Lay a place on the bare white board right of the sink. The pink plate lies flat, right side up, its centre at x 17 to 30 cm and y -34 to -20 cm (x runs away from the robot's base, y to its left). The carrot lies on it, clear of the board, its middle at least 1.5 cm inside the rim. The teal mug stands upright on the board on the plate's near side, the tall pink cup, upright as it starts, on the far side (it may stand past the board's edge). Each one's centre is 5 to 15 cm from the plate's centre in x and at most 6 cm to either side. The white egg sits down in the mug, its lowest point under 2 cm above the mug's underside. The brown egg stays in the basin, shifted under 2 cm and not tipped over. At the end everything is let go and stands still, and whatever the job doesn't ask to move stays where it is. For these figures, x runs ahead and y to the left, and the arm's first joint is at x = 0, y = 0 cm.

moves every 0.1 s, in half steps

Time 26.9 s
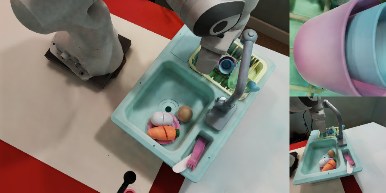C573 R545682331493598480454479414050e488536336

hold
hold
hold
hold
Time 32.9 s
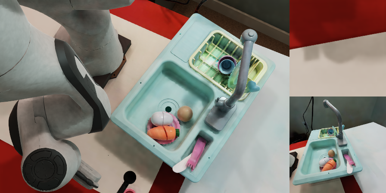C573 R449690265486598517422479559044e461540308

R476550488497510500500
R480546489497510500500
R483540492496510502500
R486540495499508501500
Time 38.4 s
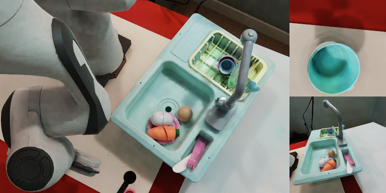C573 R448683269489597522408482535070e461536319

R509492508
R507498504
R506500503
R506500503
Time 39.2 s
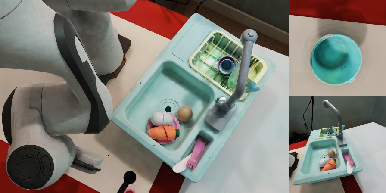C573 R449682270490597523408483535070e462535321

hold
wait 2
R508494500499492501495
R516488501499484501495
R530476503496470504495
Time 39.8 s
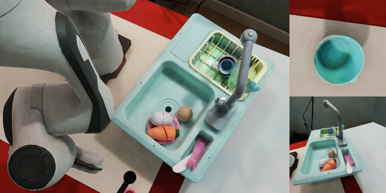C573 R450681269490597522407483533060e462535322

R540466507495458506495
R547460508495450509495
R550456511493448510495
R553456511493446510500
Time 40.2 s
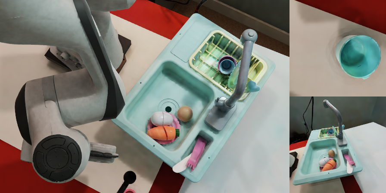C573 R457676269482597517402480510053e465534330

R553458511493444510500
R554462510495444511500
R555464508495444511500
R558468508498444511500
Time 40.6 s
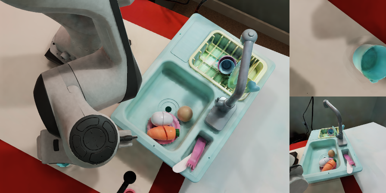C573 R463672270475596510404476487053e467533339

R562472507499444513500
R565476509499444513500
R568480509500444514500
R568484512500444514500
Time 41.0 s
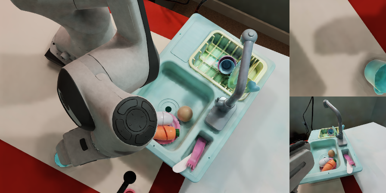C573 R474668271467594502414471459053e468533346

R570486513500444514500
R571488518500444514500
R573490519501446517500
R573492522501444517500
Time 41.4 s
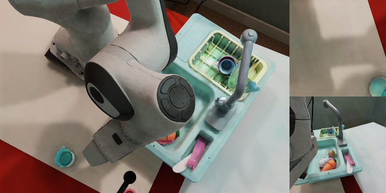C573 R485666273461592494430466437053e469533349

R574494523501444517500
R576494525500444514500
R577494526500444514500
R577494526500444514500
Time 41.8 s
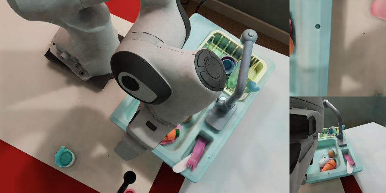C573 R495666278457589484452463421053e469533351

R573492525500448514500e494498492
R557494518499460510500e494498489
R551496515500466508500
R544498511499470507500
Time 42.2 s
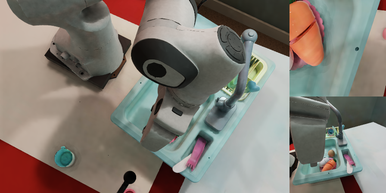C573 R503665282457587476470461413053e468534351

R541500509500472506500
R538502509500476506500
R537502507500478506500
R528504505500484506500
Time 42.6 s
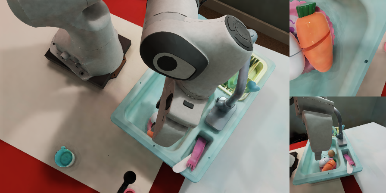C573 R506664284457586472479461410053e468534352

R527504503500486503500
R527508503500486503500
R530508506502484504500
R533510506502484504500
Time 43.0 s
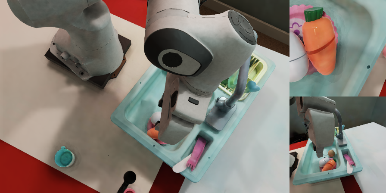C573 R508664285458585469485460409053e468534352

R528510505500486503500
R523510502500490503500
R518510501501494501500
R517508499
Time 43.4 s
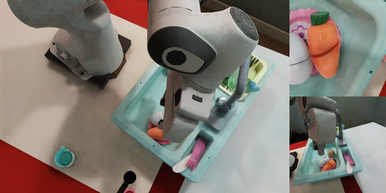C573 R510664285458585468489460409053e468534352

R517508499
R517508499
R516508498
R510508498
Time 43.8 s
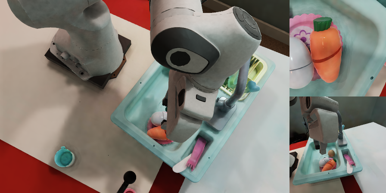C573 R511665285458585468491461408053e469533350

R504506498
hold
hold
hold
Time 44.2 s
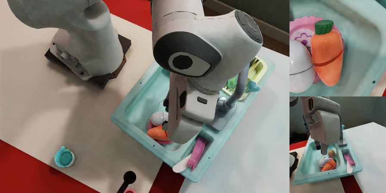C573 R512665285458585468491461408053e470533348

hold
hold
hold
hold
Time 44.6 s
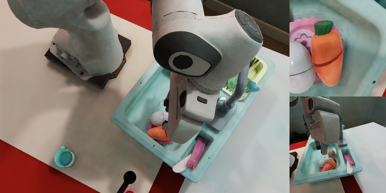C573 R512665285458585468490461408053e470533348

hold
hold
hold
hold
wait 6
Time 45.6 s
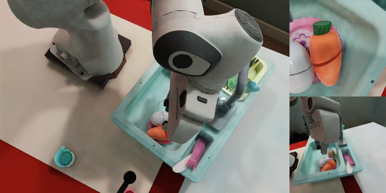C573 R512665285458585468490461409053e470533348

hold
hold
hold
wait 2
R506512497497498497500
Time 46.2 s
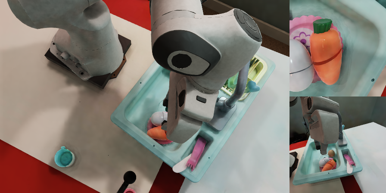C573 R511665285458585468490460409053e470533348

R510526495497496494500
R517544494494496489500
R521564492494496483500
R521570495495496482500
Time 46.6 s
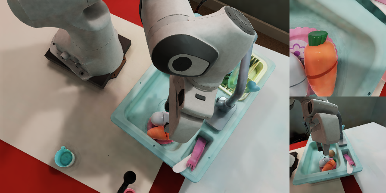C573 R513667284463584461493455411053e471533347

R521572498498498479500
R517564505499498477500
R516556509498498476500
R509546514498498476500
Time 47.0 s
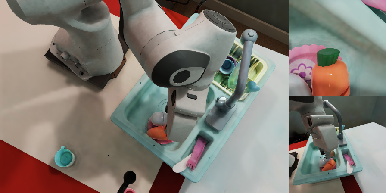C573 R514676284475585455492452413053e477534337

R503540520496498475500
R496540521498498479500
R488542522499500483500
R488544516502502489500
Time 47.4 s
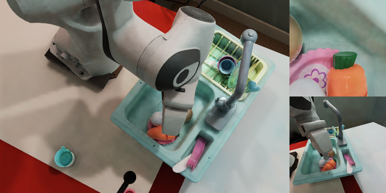C573 R513680287485585450491449415053e478534333

R490546510504504493500
R493540504507506496500
R496538499506506497500
R498534493504506498500
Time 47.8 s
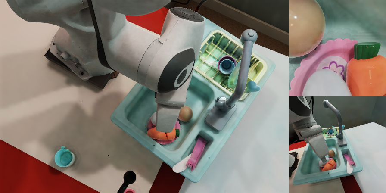C573 R511684289487586451490450414053e480535328

R500532489503506500500
R502530489503506500500
R502528489503506500500
R502526489503506500500
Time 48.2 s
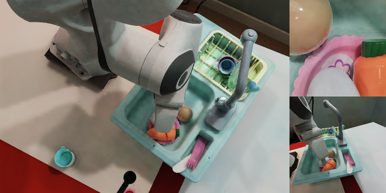C573 R510686289487586451490450414053e481536324

R502524489503506500500
R502522489
R502520489
R502518489
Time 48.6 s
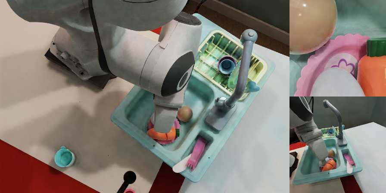C573 R510687290486586452490450414053e482536323

R501518487
R501518487
R504516487
R504516487
